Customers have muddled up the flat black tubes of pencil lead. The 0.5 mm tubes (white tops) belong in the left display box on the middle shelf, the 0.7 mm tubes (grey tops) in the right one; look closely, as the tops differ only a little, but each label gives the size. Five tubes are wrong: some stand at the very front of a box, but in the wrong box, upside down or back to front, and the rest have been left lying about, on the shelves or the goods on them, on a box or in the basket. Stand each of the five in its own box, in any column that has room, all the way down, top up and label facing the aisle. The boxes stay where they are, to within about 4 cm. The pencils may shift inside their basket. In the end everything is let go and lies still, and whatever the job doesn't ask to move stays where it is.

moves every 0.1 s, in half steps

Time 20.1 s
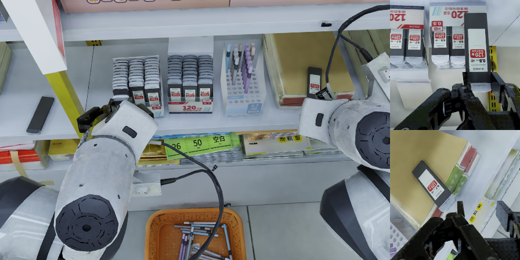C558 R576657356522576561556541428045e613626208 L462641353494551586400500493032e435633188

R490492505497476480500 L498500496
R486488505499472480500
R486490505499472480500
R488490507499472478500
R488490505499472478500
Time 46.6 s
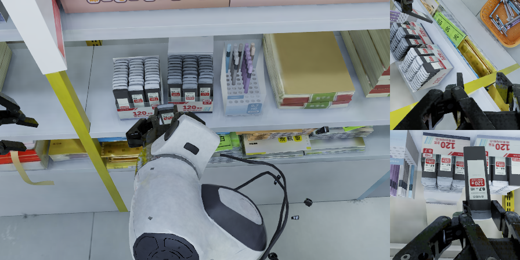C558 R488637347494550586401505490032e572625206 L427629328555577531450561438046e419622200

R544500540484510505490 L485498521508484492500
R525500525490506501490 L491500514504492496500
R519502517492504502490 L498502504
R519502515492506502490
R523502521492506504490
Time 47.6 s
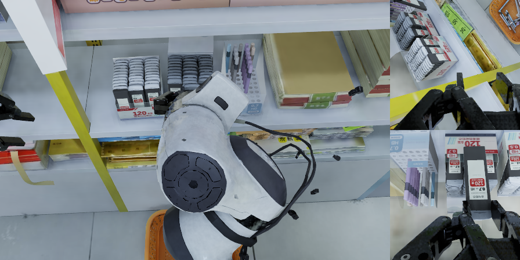C558 R499636357499560580400500499032e572620213 L426629330556575536455564437046e420623199

R508502508496504502490
R508502508
R504504504
hold
hold
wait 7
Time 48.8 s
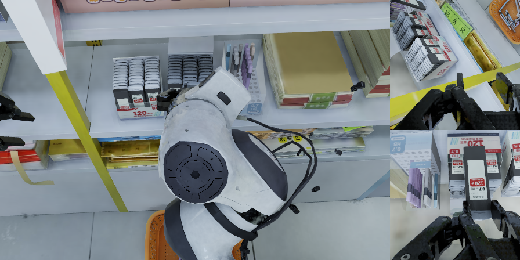C558 R500637358500561579400500501032e572620214 L426629330556575536455564437046e420623199

R508500502
R516500505504500500490
R529500512510500501490
R537500514516498501490
R529498522514500499490
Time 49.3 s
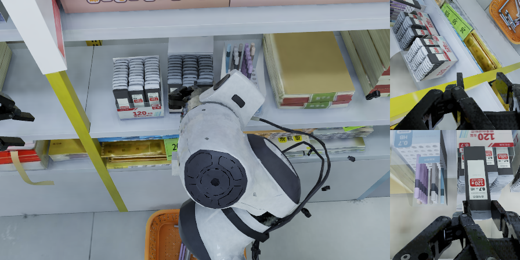C558 R506637361500556583400499500032e572621212 L426629330556575536455564437046e420623199

R515496527510500501490
R502494534
R498496538504500500490
R494498534
R494498528
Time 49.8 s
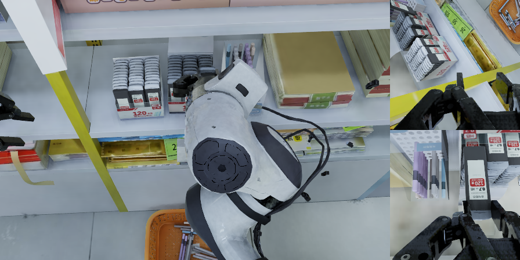C558 R507636368499553585400499500032e570620215 L426629330556575536455564437046e420623199

R495506518
R495510514
R497514510
R499516510
R500520508
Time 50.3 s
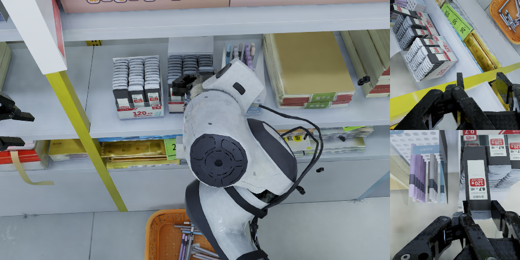C558 R506640371499553585400499500032e568619217 L426629330556575536455564437046e420623199

R498520506
R498510504
R500508504
R500510504
R500514504
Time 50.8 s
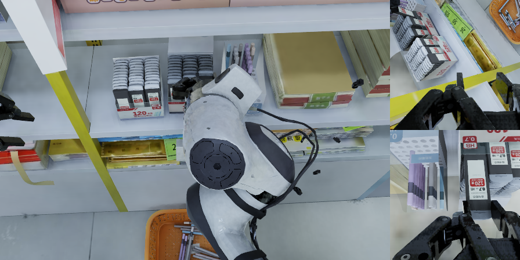C558 R506643371499553585400499500032e568619217 L426629330556575536455564437046e420623199

R500512504500500500490
R500510504
R500508504
R500508504500500500490
R500506504
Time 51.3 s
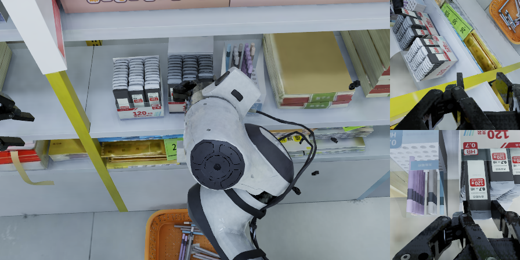C558 R506646372499554584400499500032e567619218 L426629330556575536455564437046e420623199

R498502502
hold
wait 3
R500504502498500498490
R502510502
R500518504496500500490
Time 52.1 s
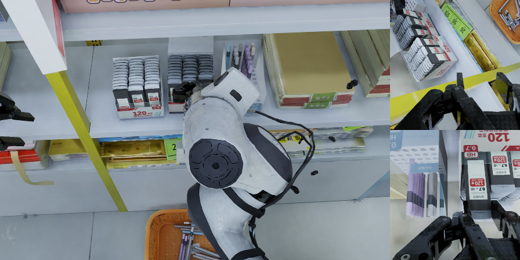C558 R506647372500555584400499500032e567619218 L426629330556575536455564437046e420623199

R500522504494500500490
R498518504
R500510502
R498504500500500500514
R500502500500500500514
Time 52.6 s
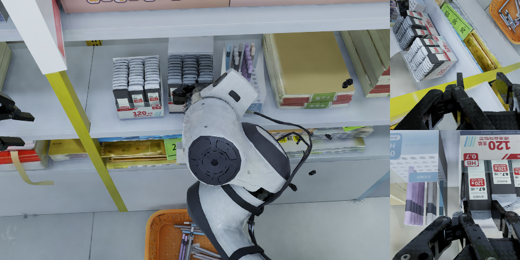C558 R506650373500557582400500500035e567618219 L426629330556575536455564437046e420623199

R500500500500500500514
R500500500500500500508
hold
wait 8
R500498496
R500496494
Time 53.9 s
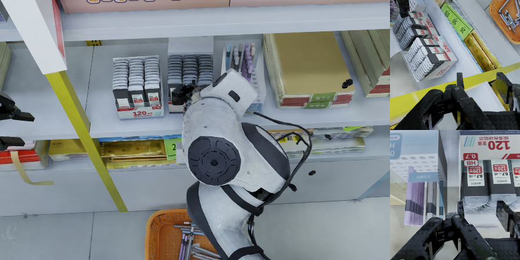C558 R506650372500557582400500500046e567619219 L426629330556575536455564437046e420623199

R501486478
R502478464
R487474451
R473478452502498500500
R450494469504498500500
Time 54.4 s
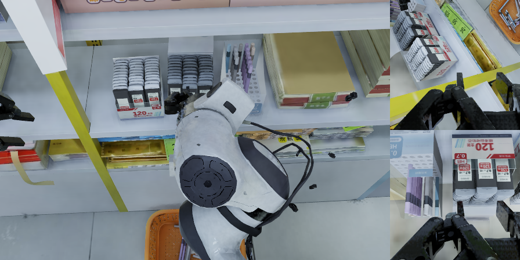C558 R502645363499555583400500499046e569621213 L426629330556575536455564437046e420623199

R439506481506498500500
R436510491506498500500
R436506493508498500500
R434508492508498500500
R426512490508498500500
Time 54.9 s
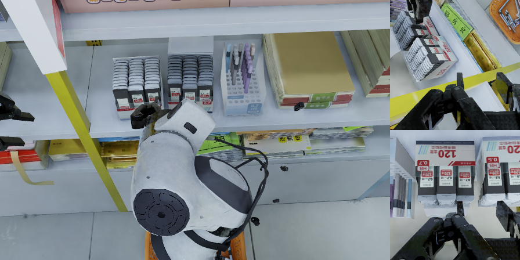C558 R485648359496551586400500496046e562623213 L426629330556575536455564437046e420623199

R458504498
R460500498504498500500
R448504493506496502500
R429510488508496502500
R456506496
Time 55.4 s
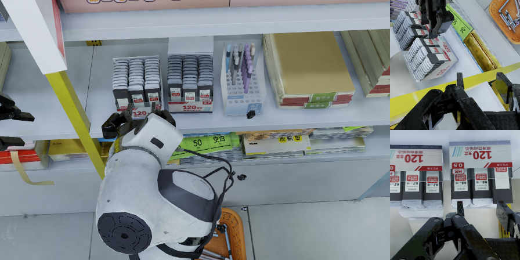C558 R471650358494546588400499494046e555626215 L426629330556575536455564437046e420623199

R468500498504500500500
R468500496
R464504494502498500500
R472500496
R480498497504500500500
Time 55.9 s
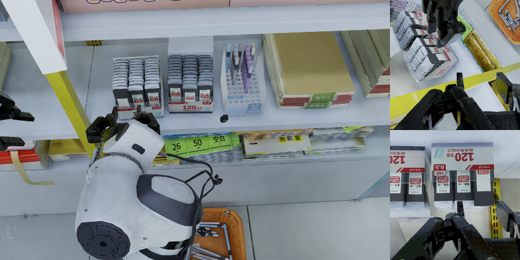C558 R464651357493545589400499492046e551628216 L426629330556575536455564437046e420623199

R482498497
R484500497
R486498499502500500500
R486498497
R486498497502498500500
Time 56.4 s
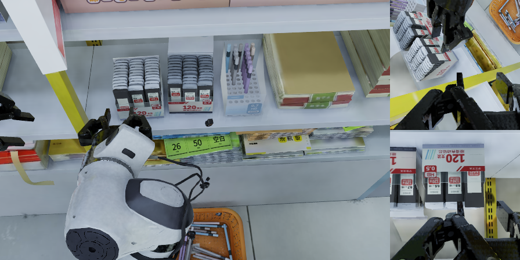C558 R460652356493543590400500492046e549629216 L426629330556575536455564437046e420623199

R490496497
R498496500
R500496502
R500496500
R498496500
R498496500
hold
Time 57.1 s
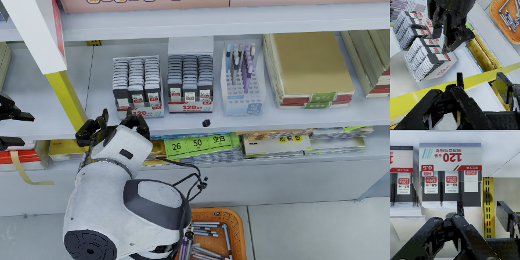C558 R459651356492543590400500491046e548629216 L426629330556575536455564437046e420623199

hold
hold
hold
R500502508
R501506516
R498514534
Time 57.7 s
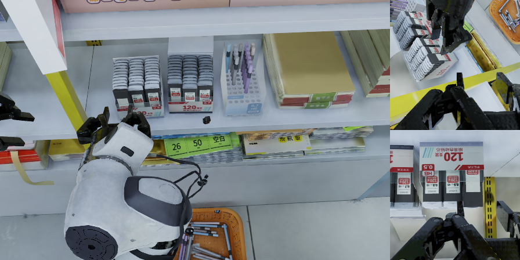C558 R460652358492543590400500492046e547629217 L426629330556575536455564437046e420623199

R496518544500502502500
R493518546
R494514540
R495512526
R497510520
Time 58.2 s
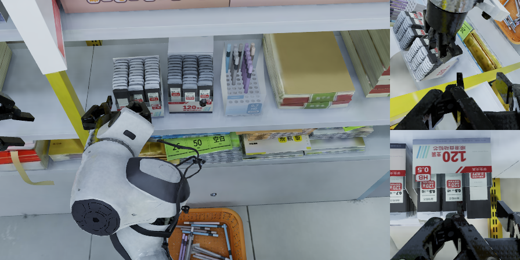C558 R459656368493543590400499493046e542629223 L426629330556575536455564437046e420623199

R495508512
R495506510
R498504506500500500460
R498502504500500500460
R498502500500498500460
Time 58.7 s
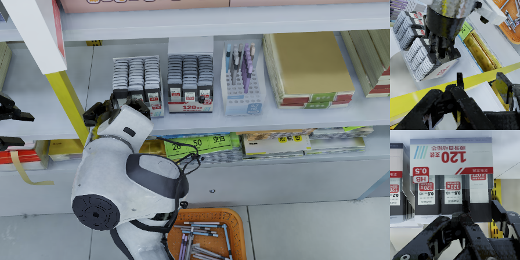C558 R459657370493542590400499493032e541629225 L426629330556575536455564437046e420623199

R498502500500498500467
R500500500500500500468
R500496500500500498468
R500482500500500498468
R500468500
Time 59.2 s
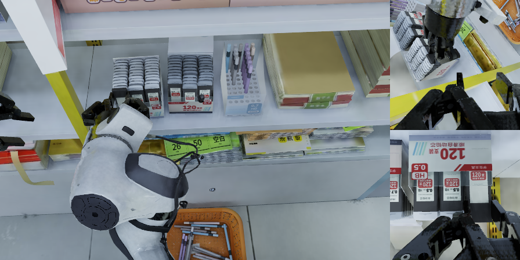C558 R459655370493542590400500492032e542629225 L426629330556575536455564437046e420623199

R502448500
R502438498
R500432498
R500436498
R500454498
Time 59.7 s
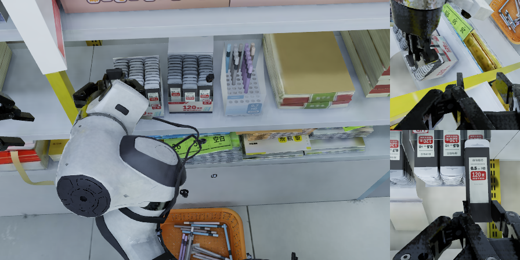C558 R459639370493542591400500492032e544626227 L426629330556575536455564437046e420623199

R500470498
R500490498
hold
hold
hold
R501502488
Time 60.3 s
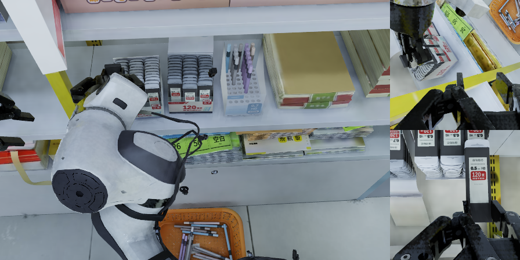C558 R459636370493542590400500492032e546625227 L426629330556575536455564437046e420623199

R501500478
R518504463496500504490
R534506458492502508490
R558512469483502513490 L510502501502498498500
R567514484479504517490 L522506503502496498500
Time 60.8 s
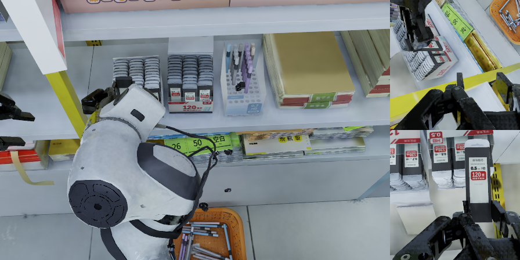C558 R467638362491549587400492495032e553623222 L426629331556575537456564437046e420623199

R558514497483502515490 L526508503502494498500
R554512497485502515490 L544514504504492496500
R557516491483504519490 L560518505506488494500
R556512493483504517490 L562520505506488494500
R548512495485504515490 L558520505506488496500
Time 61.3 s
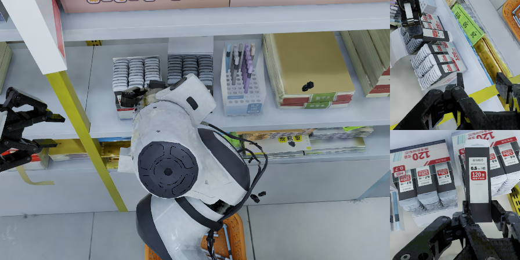C558 R481642362486560579403477501032e564619220 L439633332555571543463568436046e424628192

R544512494485506517490 L560518507506488494500
R546512495485506517490 L566520508508488494500
R548510493487506517490 L566522508508488494500
R545512490487506517490 L564522507506486494500
R543512490487506517490 L562520507506488496500
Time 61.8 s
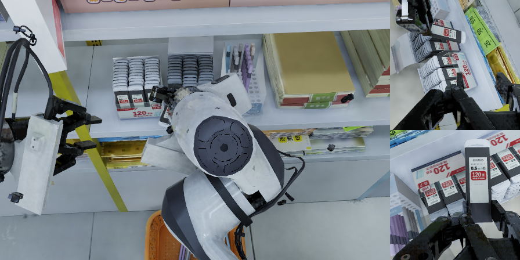C558 R493645361481567571408462511032e572618218 L455637334554566552472572437046e429635186

R538510492487506517490 L564520507506488496500
R538510492489508519490 L564520507506486494500
R536510492489508519490 L564522509506486494500
R537510490491508520490 L564522507508488494500
R534510492489508521490 L564520505508488494500
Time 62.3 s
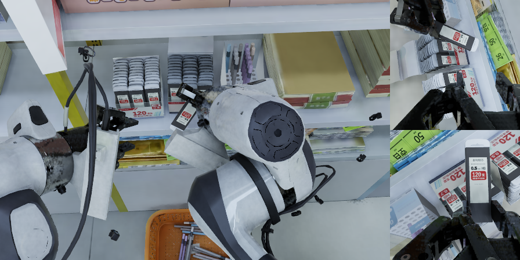C558 R502648359474571566417449522032e578618216 L471642336551561561482577439046e433640182

R532510494491508520490 L562520507506488494500
R529510492491508520490 L562522507506488494500
R529508492493510522490 L562520509506488494500
R529508492493510522490 L562520507508486494500
R527508491493510522490 L562520507506486494500
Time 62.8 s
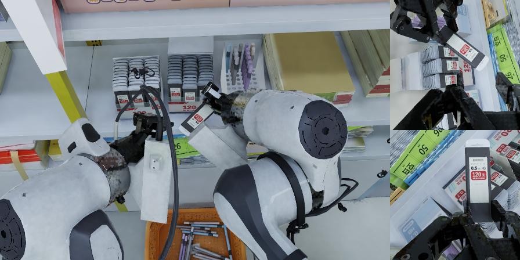C558 R510651358466571562430437534032e583619213 L488647337547555569492581441046e437643181

R523510491493510522490 L564522507506486494500
R521508491495508522490 L562520509506488494500
R523510489495510526490 L532512510504492496500
R525512487492512532490 L504504506
R527514487492512534490 L494498502
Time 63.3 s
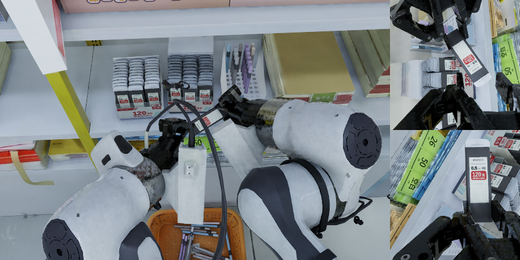C558 R515654356456566561451426545032e589621209 L497650338544551574498583444046e440644181

R523512487494512534490
R519510487494514534490
R517512487494512534490 L498502502
R509506490499506520490
R506506492499506518490
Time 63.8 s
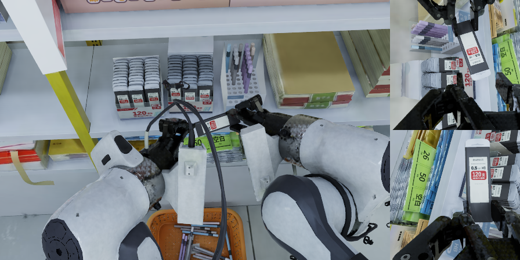C558 R519657353447557562475419553032e598623207 L497650338544551574498583444046e440644181

R506504492497508522490
R508506492499508522490
R507506490501506522490
R505504490501508524490
R504506492499506522490
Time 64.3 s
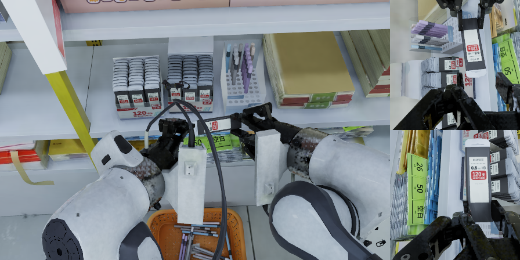C558 R521659352441547565496417556032e605624207 L497650338544552574498582444046e440644181

R504504492499504516490
R504500496501504512490
R504498498502502506490
Re500502496
hold
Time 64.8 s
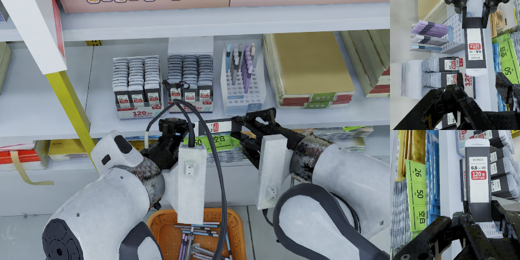C558 R521659351439543566502417556032e610624209 L497650339544551574498583444046e440644181

hold
hold
hold
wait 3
L504506506
L507512510
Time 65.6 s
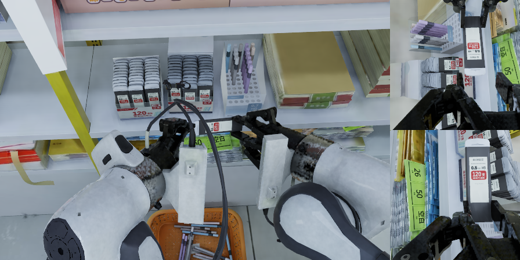C558 R521659351439543566502417556032e609624208 L498650339543552574498582443046e441643182

L515520523
L518524529500498500500
L518522531
L515516525
L511510515
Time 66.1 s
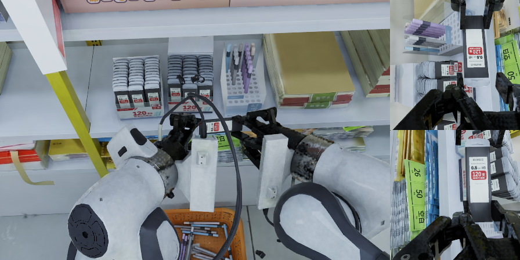C558 R521659351439543566502417556032e609624208 L501656345542552574499582443046e443637187

L507510510
L506504506500500498460
Re488502493 L502502504500500498460
Re486502493 L500500502502500500460
L500502500500502500467
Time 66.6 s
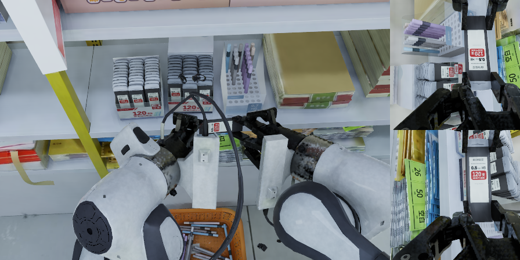C558 R521659351439543566502417556032e607625207 L502656347543551574499582443032e444635189

L500502500500502500468
L500502500500502500468
hold
hold
R498500500500500502514
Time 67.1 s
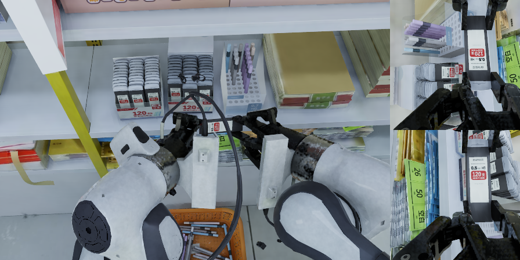C558 R521659351439543566502417556032e607625207 L502656347543551574499582443032e443635189

R498500500500500502514
R498498500500500500514
R502500500500500498508e488502493
R508502494 L500496502
R511496489
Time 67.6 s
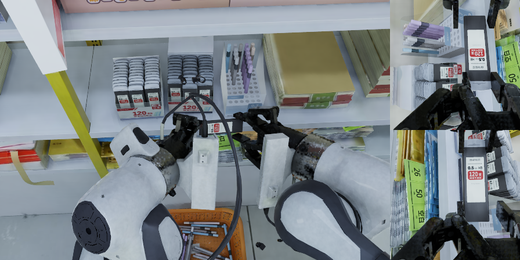C558 R522658351439543566502417556046e606626206 L502657347543551574499582443032e443635189

R519486475 L496496502502500506490
R528484469 L494494502501502510490
R529486482 L484488503503508520490
R520490497 L476484505504512528490
R509496527500500496500e477480513 L472482506504512532490
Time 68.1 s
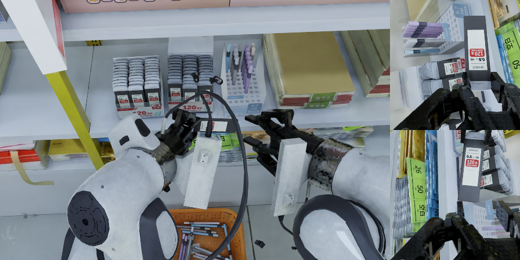C558 R527655347439543567502417556046e605633197 L499654348539556573482583447032e444635190

R502496540e476462533 L474484505504512534490
R500498532 L472482504504512534490
R499500512 L470482504504512534490
R500498494 L472482504504512534490
R500500494 L474482505504512534490
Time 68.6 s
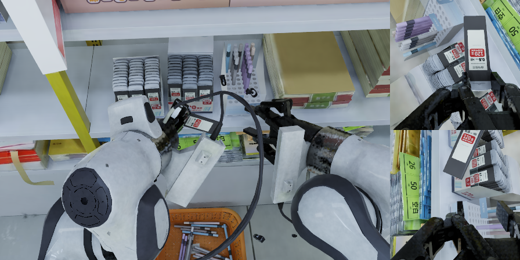C558 R527654352439544567501417555046e603628201 L493650349529563572451574455032e447634191

L472482504506512534490
L470484506506512534490
L472484506504512534490
L472482504504512534490
L472480506504514534490
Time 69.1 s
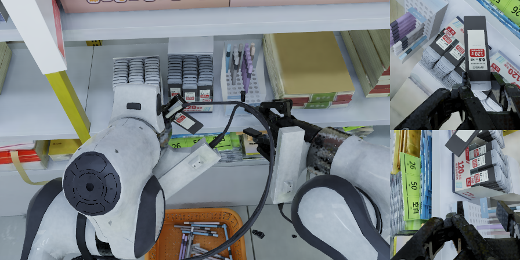C558 R527654352439544567501417556046e602629201 L486646351518566573425557467032e449634192

Re488502495 L472484506504514532490
Re486502493 L472484506504512532490
L472482506504512534490
L472482506506512534490
L472482506506512534490
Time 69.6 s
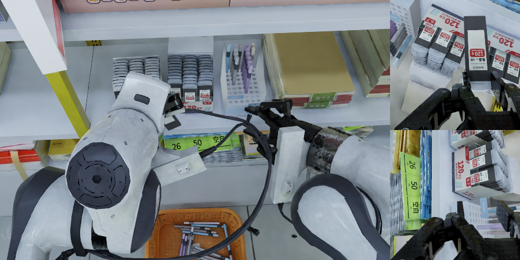C558 R527654352440544567501417556046e601629200 L479641353506566575408532480032e449633193

L472484506504512532490
L476484505504510528490
L482488503503506520490
L486492503503504516490
L486492503503506516490
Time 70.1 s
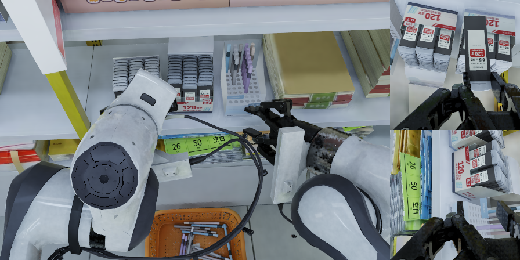C558 R527654352439544566501417556046e601629200 L474638354499564577402513488032e449633193

L484490503503506518490
Re486502495 L484492501503504516490
Re486502495 L488492501503504514490
L488492501501504512490
L490496501502502508490
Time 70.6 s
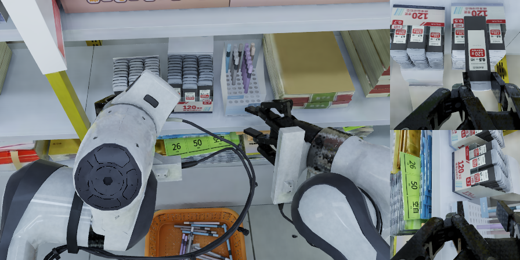C558 R527654352439544567501417555046e599629199 L472636355495562578400501493032e449633194

L494498500
hold
hold
hold
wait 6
L508500502504500500490
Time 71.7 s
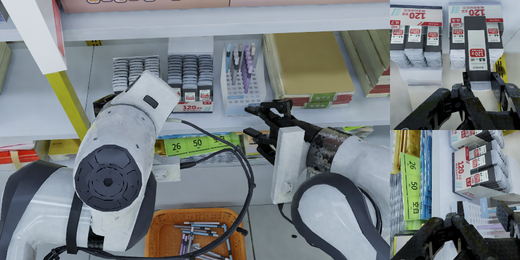C558 R527654352439544567501417556046e599629200 L471636355494561579400500493032e450633193

L518500505508500498490
L527502514514500499490
L531500520516500501490
L518500531512500501490
L504498534
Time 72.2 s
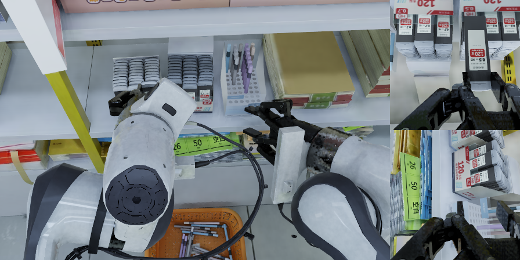C558 R527654352439544567501417556046e599629200 L477636359493552585400500492032e453634194

L494496538502502498490
L498496538
L496502528
L499506522
L499510514
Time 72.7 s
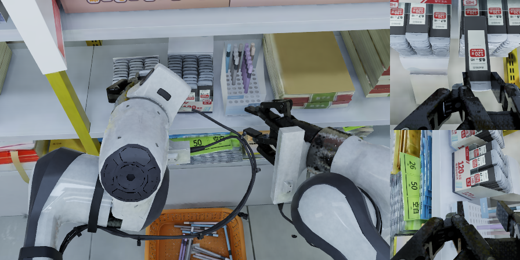C558 R527654352439544567501417556046e599629200 L475636366494552585400501493032e454630200

L499516510
L500520508
L502522506
L502522504
L502520504
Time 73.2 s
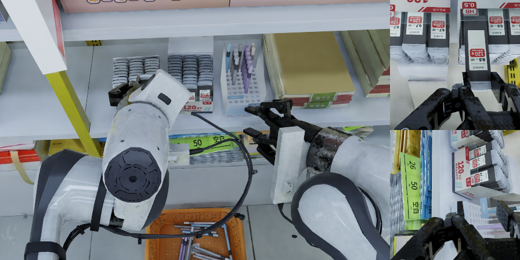C558 R527654352439544567501417556046e599629200 L475642368494552585400500493032e454629201

L502514504
L504512504498500500490
L504514504
L502512504496500500490
L500510504
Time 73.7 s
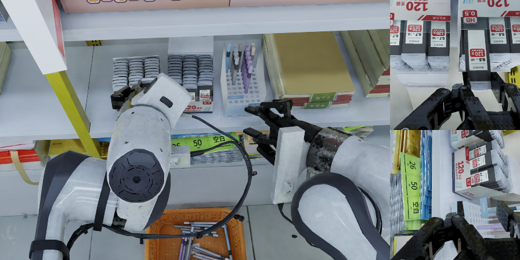C558 R527654352439544567501417556046e599629200 L475645368494553585400500493032e455629201

L502506504
L502504502
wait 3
L502504502
L502510502
L500520502498502498490
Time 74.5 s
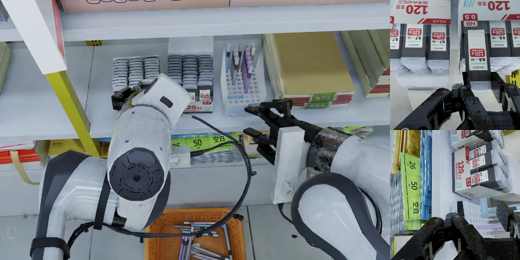C558 R527654352439544567501417556046e599629200 L475647369494554584400500493032e455628202

L500528502496500498490
L502532504
L502530504496500500490
L500526504
L500520502
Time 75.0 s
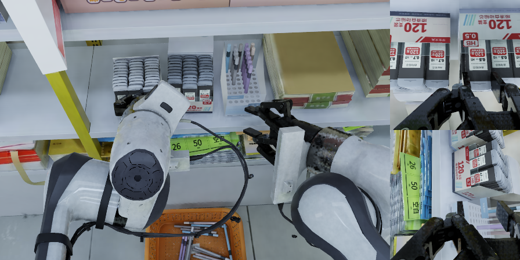C558 R527654352439544567501417556046e599629200 L475654369494556583400500493032e454627203

L502512502
L502506500
L500500500498500500514
L500500500498500500514
L500500500498500500514
